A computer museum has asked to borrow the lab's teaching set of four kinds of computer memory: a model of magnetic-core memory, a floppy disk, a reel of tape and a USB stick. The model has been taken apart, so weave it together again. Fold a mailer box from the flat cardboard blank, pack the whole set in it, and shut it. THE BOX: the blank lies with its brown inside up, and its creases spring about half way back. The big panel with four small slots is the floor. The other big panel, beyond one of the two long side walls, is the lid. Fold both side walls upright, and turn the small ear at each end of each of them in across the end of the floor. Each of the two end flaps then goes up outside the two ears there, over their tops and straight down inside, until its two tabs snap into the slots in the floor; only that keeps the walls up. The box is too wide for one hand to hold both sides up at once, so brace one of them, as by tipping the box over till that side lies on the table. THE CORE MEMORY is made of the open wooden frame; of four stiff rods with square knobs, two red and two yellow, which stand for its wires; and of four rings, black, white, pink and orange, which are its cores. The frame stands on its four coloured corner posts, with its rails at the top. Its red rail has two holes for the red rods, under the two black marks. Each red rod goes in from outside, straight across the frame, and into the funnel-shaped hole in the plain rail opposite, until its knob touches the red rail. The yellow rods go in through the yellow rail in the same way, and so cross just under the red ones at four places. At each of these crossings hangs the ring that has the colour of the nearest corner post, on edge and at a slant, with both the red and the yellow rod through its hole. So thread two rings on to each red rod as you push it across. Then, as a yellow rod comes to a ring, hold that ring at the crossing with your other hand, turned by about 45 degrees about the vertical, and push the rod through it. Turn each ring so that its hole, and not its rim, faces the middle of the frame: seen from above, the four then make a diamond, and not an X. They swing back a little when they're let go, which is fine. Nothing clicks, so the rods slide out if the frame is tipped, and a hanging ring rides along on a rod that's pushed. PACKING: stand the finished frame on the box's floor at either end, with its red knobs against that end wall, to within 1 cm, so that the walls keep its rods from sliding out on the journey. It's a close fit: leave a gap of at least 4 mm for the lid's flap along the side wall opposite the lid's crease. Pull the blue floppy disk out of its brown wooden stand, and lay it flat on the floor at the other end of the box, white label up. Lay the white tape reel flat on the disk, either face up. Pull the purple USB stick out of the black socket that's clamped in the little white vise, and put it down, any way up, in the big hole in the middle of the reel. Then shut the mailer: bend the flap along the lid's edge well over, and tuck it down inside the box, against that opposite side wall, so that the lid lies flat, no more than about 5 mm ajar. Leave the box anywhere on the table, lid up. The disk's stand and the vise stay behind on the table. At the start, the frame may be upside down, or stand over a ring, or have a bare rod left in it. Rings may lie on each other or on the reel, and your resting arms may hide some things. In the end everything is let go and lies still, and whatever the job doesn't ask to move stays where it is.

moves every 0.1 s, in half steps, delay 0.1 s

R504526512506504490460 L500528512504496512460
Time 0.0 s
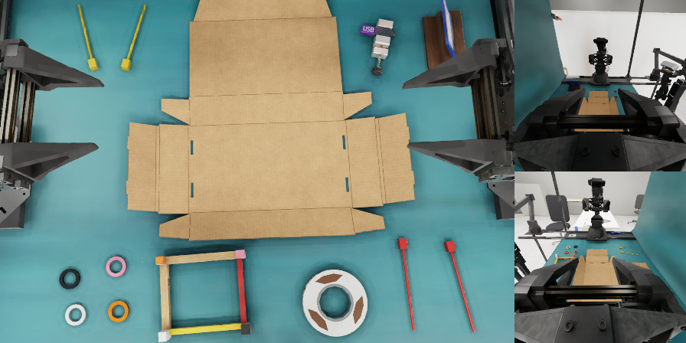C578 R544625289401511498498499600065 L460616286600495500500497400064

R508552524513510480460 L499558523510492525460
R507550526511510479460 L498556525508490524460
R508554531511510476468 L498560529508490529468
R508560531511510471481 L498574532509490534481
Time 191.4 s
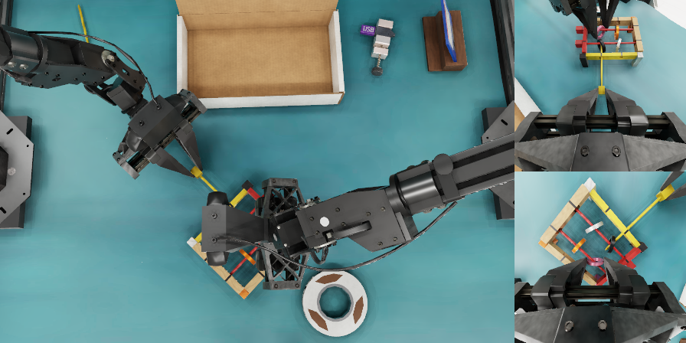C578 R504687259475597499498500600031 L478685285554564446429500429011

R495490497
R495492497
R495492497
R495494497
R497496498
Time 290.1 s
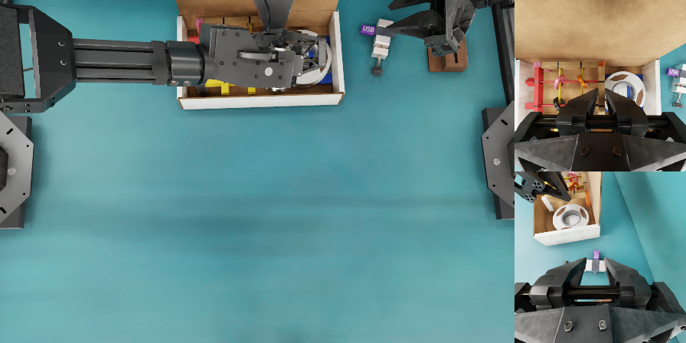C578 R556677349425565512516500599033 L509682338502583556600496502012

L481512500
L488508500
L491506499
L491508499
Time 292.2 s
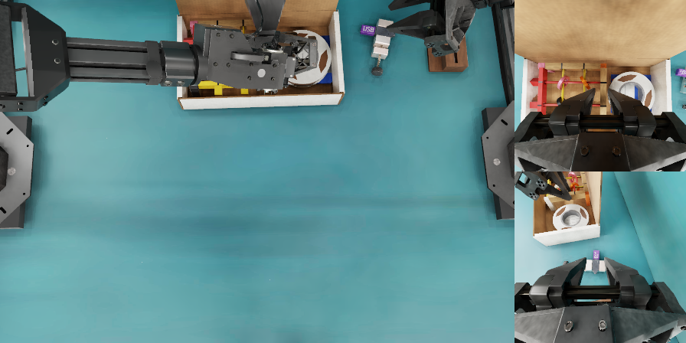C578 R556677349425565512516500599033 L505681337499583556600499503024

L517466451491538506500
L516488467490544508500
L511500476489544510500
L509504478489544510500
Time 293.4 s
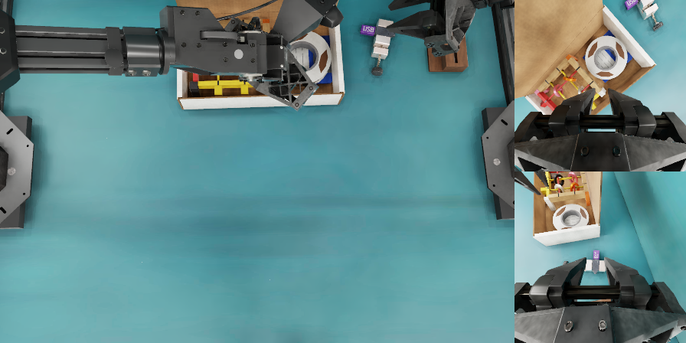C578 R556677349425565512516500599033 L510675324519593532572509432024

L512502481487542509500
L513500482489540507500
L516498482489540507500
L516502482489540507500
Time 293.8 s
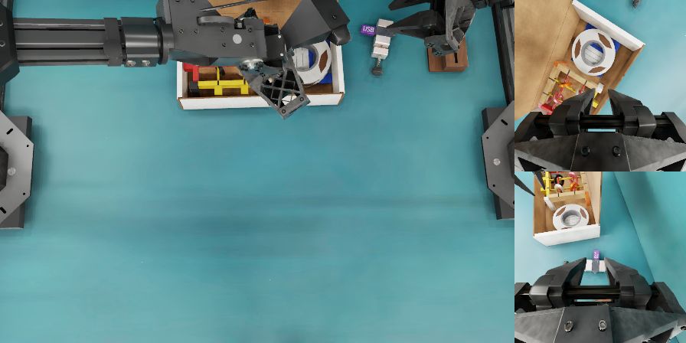C578 R556677349425565512516500599033 L510675321520596521550509414024

L518502483486542508500
L516508482486542510500
L518508483486540510500
L516508482487540509500
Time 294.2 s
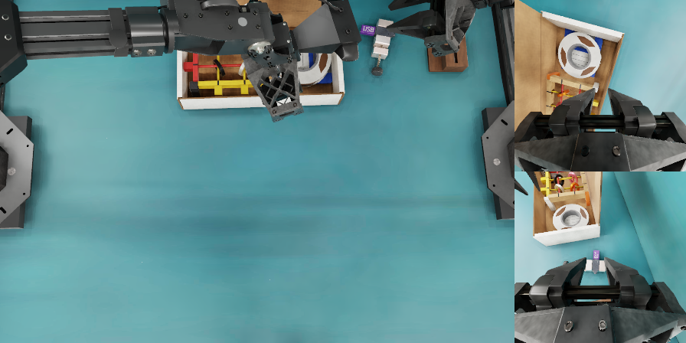C578 R556677349425565512516500599033 L511674318518598510524505403024

L517508480486542508500
L515506488490526505500
L510508495493510503500
L511506498
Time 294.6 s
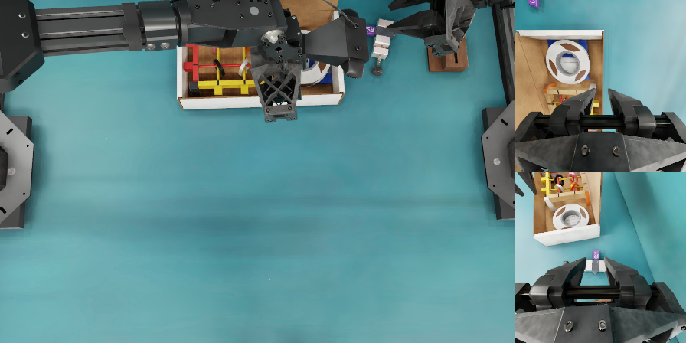C578 R556677349425565512516500599033 L512675316514599501503501400024

L511506498
L511506498
L511506498
L507506497
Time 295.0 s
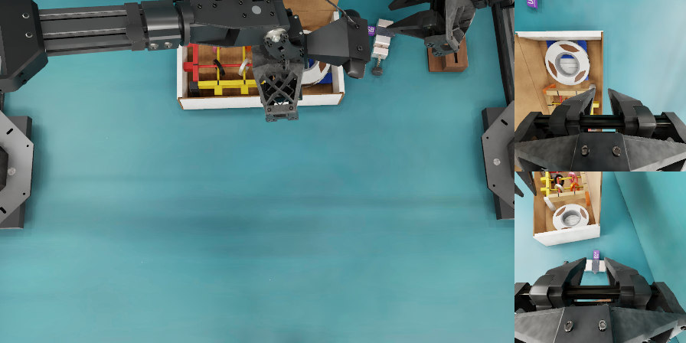C578 R556677349425565512516500599033 L513675316513599500503500400024

L506504499
hold
hold
hold
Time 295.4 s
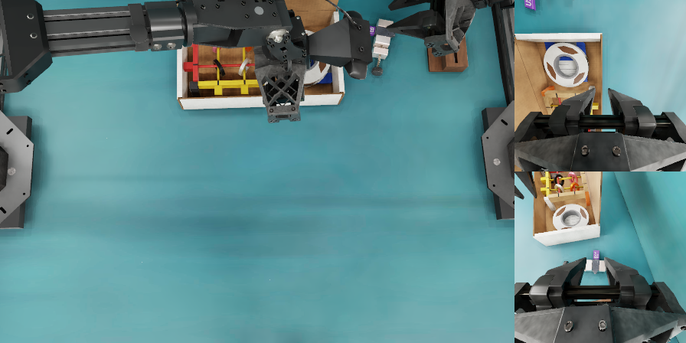C578 R556677349425565512516500599033 L513676316514599500503499400024

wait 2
L500512500
L500522500499498497500
L497530501
L491530499
L489528498
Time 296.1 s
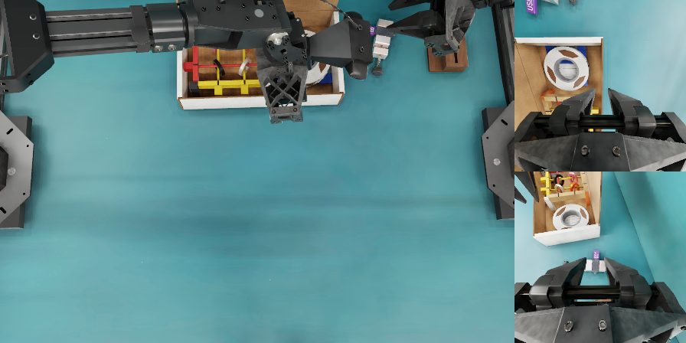C578 R556677349425565512516500599033 L515678316517599500503499400024

L489528495
L489528498
L489530498
L489528498
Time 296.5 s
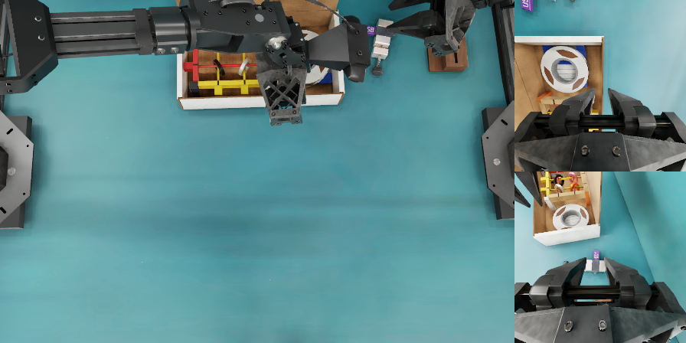C578 R556677349425565512516500599033 L515680316517599500503499400024

L488524497
L488518497
L489514495
L490512496
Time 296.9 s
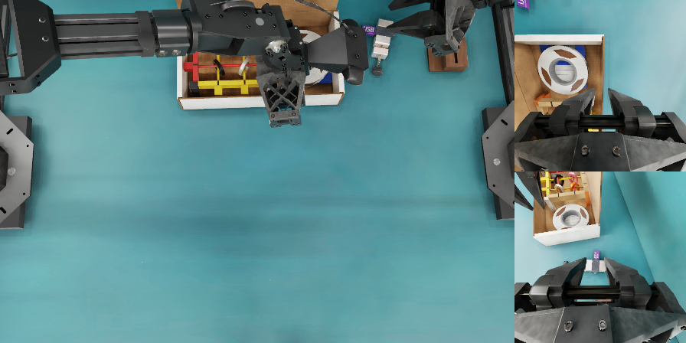C578 R556677349425565512516500599033 L515682316517599500503499400024

L489512498
L493508496
L495504497
L497502498
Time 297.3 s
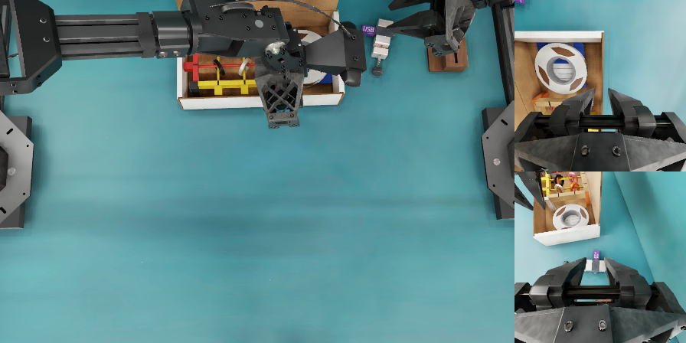C578 R556677349425565512516500599033 L514684316516599500503499400024

hold
hold
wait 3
L500500500500500500476
L500502500500500500476
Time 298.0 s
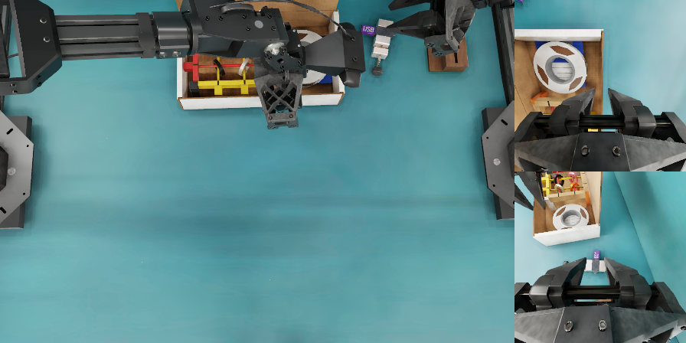C578 R556677349425565512516500599033 L513684316515599499503499400018

L499500497500502500488
hold
hold
hold
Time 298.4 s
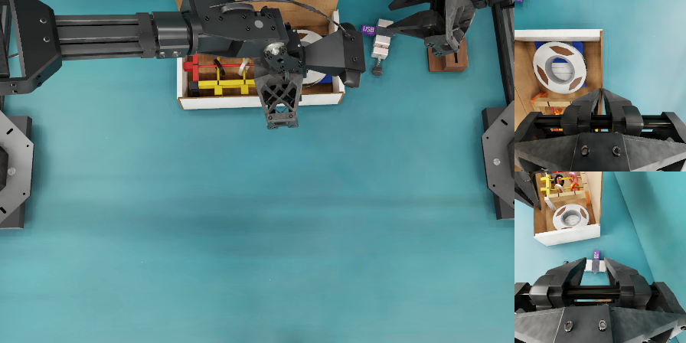C578 R556677349425565512516500599033 L514684316515599499503499400002

L499498490
L496500483
L496498469
L495500456
L495498440
L496500429
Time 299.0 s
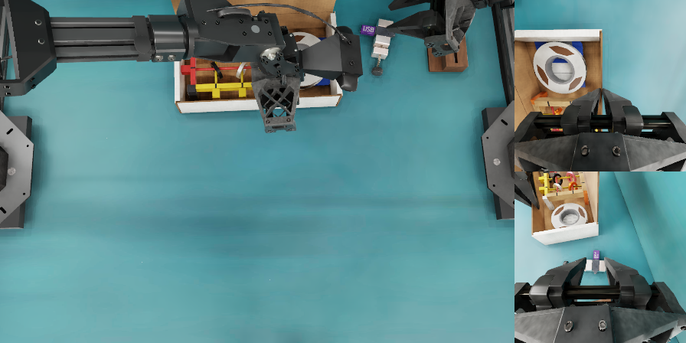C578 R556677349425565512516500599033 L512684314515599500504499400002

L495498419
L495500411
L495500411
L495498411
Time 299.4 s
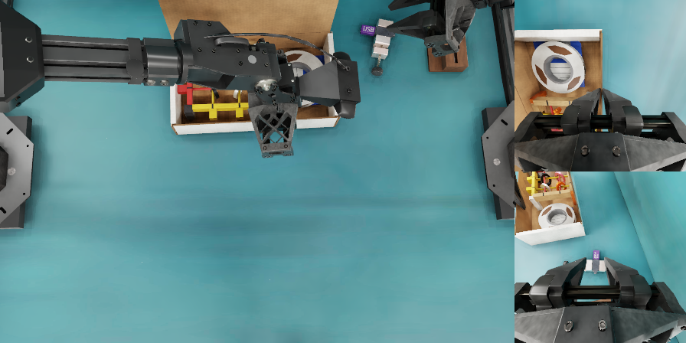C578 R556677349425565512516500599033 L511684304515599500504500400002

L495500411
L492500412
L491500414
L491500414
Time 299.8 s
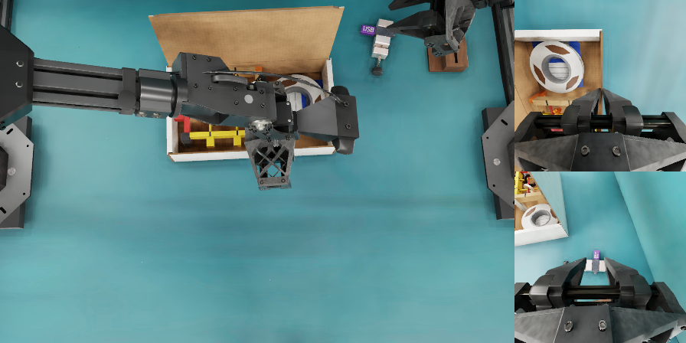C578 R556677349425565512516500599033 L510684292515599500504500400002

L492498412
L491500416
L493500436
L494500446
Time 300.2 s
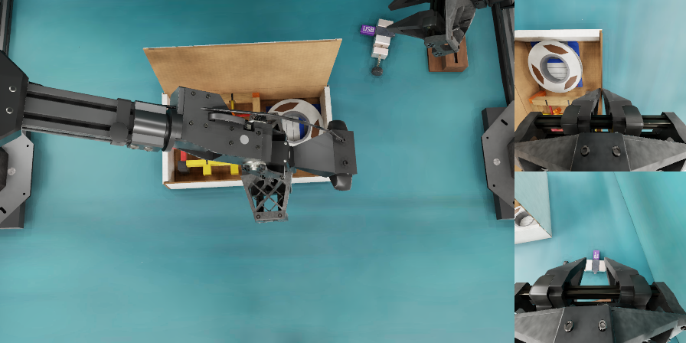C578 R556677349425565512516500599033 L509684280515599500504500400002

L495500452
L494502454
L495500456
L494500461
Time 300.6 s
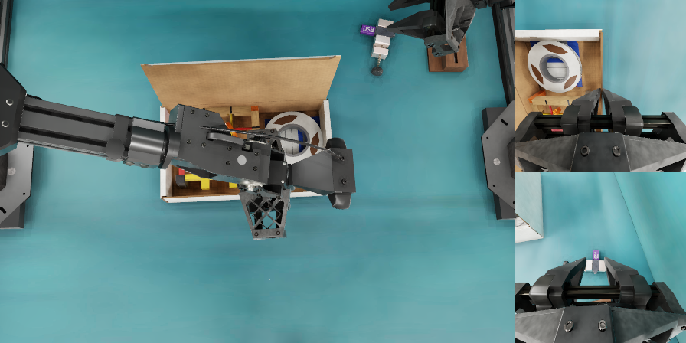C578 R556677349425565512516500599033 L508684275515599500504500400002

L495500463
L496500465
L496500465
L495500466
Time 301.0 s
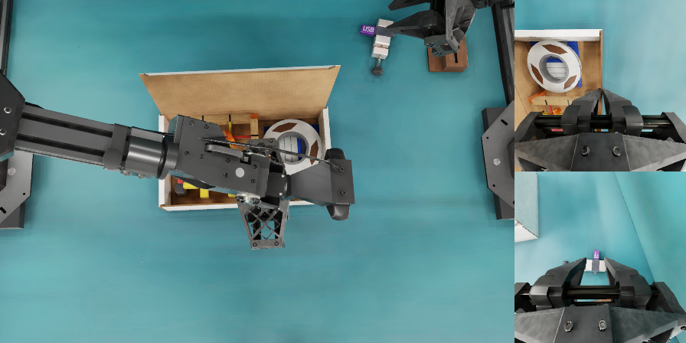C578 R556677349425565512516500599033 L508684272515599500504500400002

L497500475
L498500485
L499500487
L499500487
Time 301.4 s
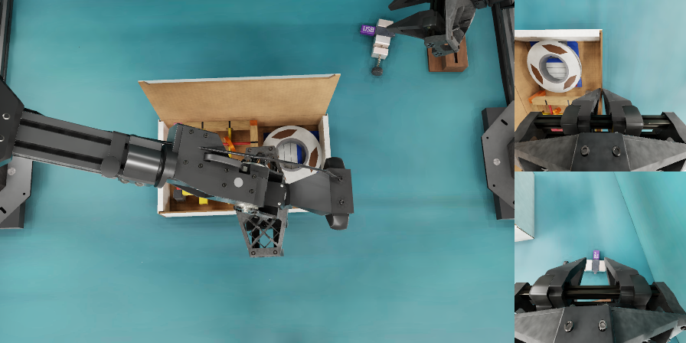C578 R556677349425565512516500599033 L507684269515599500503500400002

L499500487
L499500487
L499500490
L500500493
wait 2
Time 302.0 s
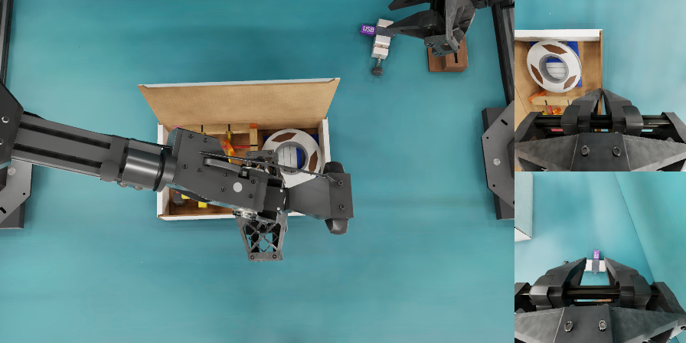C578 R556677349425565512516500599033 L507684268515599500503499400002

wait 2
L501500498498500499529
L500500500498500499529
L502500501500500500520
L501502506
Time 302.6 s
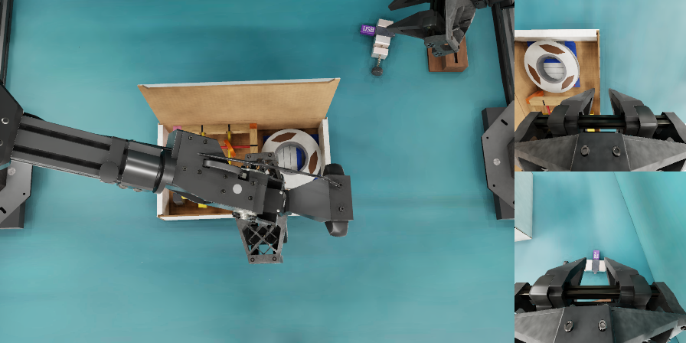C578 R556677349425565512516500599033 L507684267515599499503499400028

L501500506
L501500506
L501500506
L500452504
L500400504
L499360516500502493500
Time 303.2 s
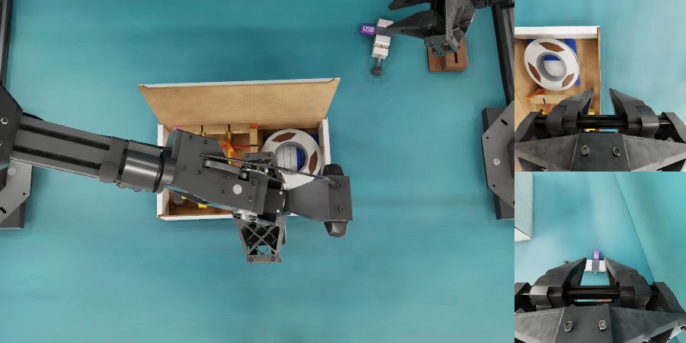C578 R556677349425565512516500599033 L506682267513599500503499400029

L498344525498504485500
L496344540497504482500
L493346548499504483500
L493352555499504483500
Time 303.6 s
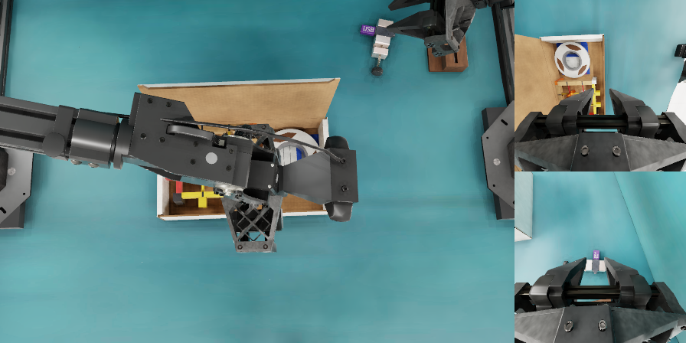C578 R556677349425565512516500599033 L505658271518598499500499400029

L494356558499504483500
L499374580497504482500
L502392601497504482500
L509428605498502485500
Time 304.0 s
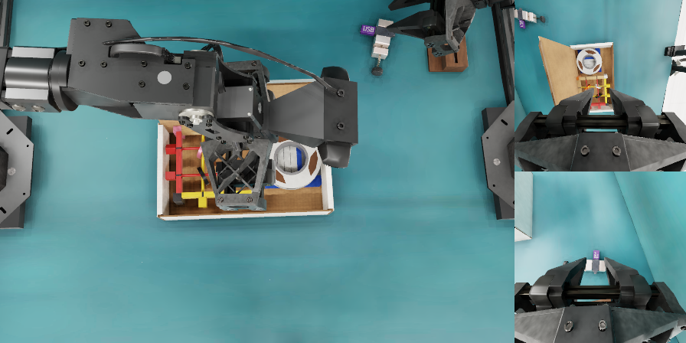C578 R556677349425565512516500599033 L504637282526597497496498400029

L512456600499500487500
L514470587499502487500
L511480561499502490500
L518494561499502490500
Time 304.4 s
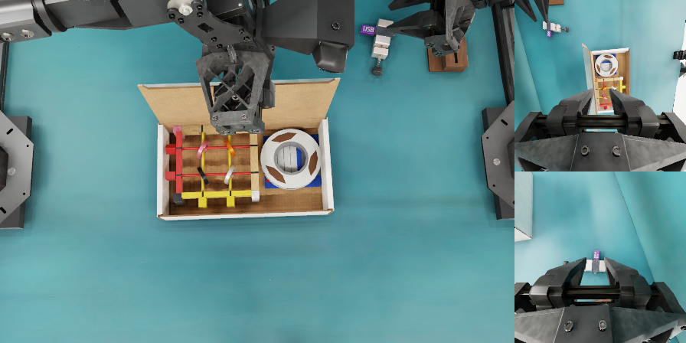C578 R556677349425565512516500599033 L505630299532595497495498400029

L526504567499504490500
L531512579499502490500
L522508566498500492500
L529514559499500490500
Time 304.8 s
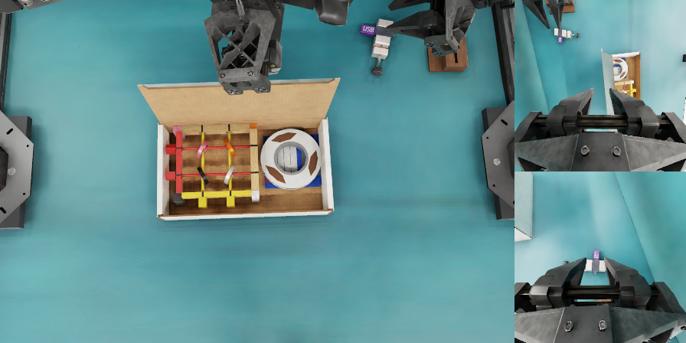C578 R556677349425565512516500599033 L508632310535593496493499400029

L537524554499504490500
L544534561498504489500
L533524552499502490500
L535528546499500490500
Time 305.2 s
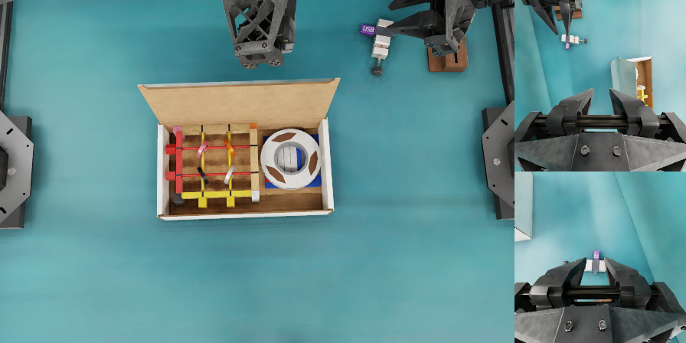C578 R556677349425565512516500599033 L513637319539592495491498400029

L543536541499502490500
L549548543498502489500
L539534536499502490500
L540534537499502490500
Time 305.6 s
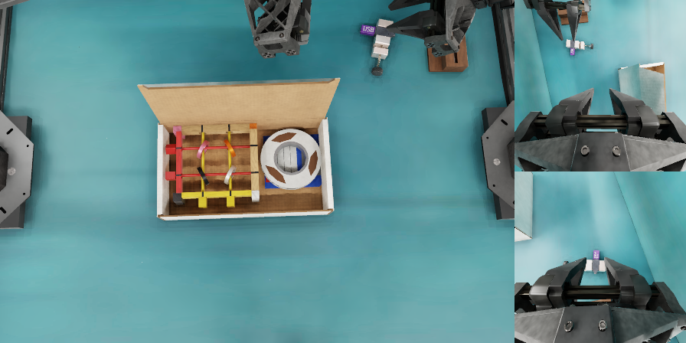C578 R556677349425565512516500599033 L519646326542590494489498401029

L546536539500502488500
L550546541499502487500
L540532535499500490500
L540530537500500488500
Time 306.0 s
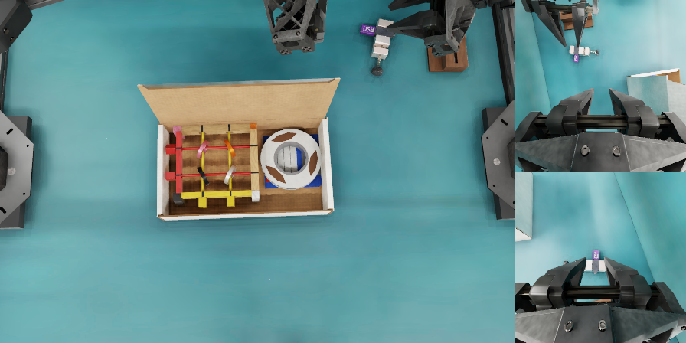C578 R556677349425565512516500599033 L525654330545589493487498401029

L546536539500502488500
L550542544500502486500
L539530536499502490500
L539528539500500488500
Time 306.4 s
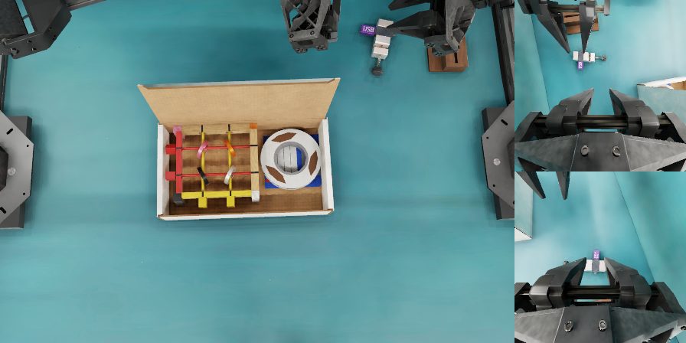C578 R556677349425565512516500599033 L533664336549587492486498401029

L545532541500502488500
L550540541499502487500
L539526536500502488500
L534518536500500488500
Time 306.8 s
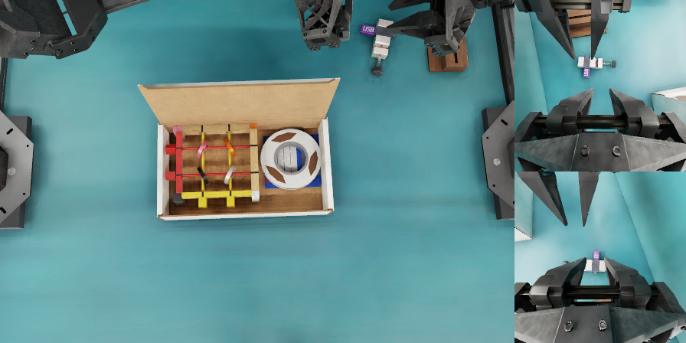C578 R556677349425565512516500599033 L539674342552585490484498401029

L533512530500500488500
L531510527501502491500
L524506525501502491500
L520500520501500491500
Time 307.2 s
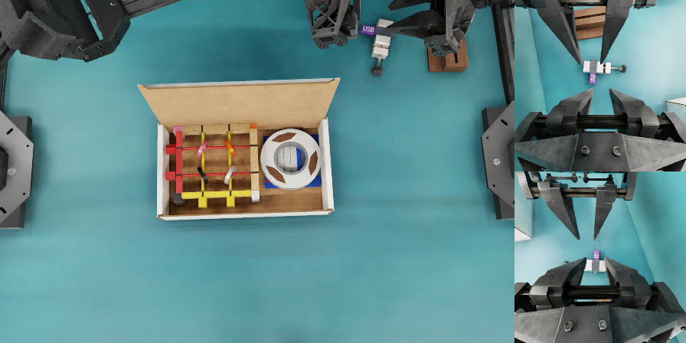C578 R556677349425565512516500599033 L544680345554583490483499401029

L518494521501500491500
L517490518501500491500
L515490517500500493500
L513490517502500494500
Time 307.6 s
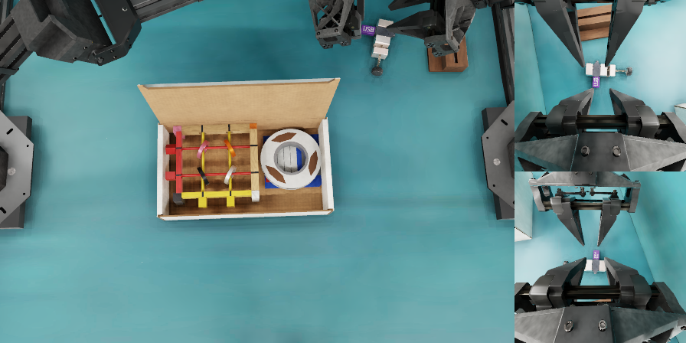C578 R556677349425565512516500599033 L546683347556582489483499401029

L513488517502500494500
L512484515500500493500
L507482511502500494500
L504480512
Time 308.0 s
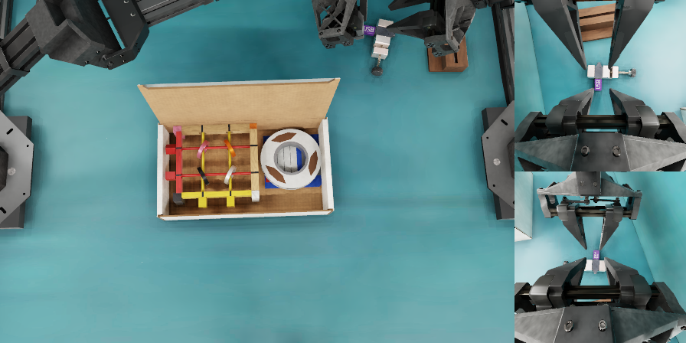C578 R556677349425565512516500599033 L548685348556582489482499402029

L504478512
L504476509
L504478509
L504480509
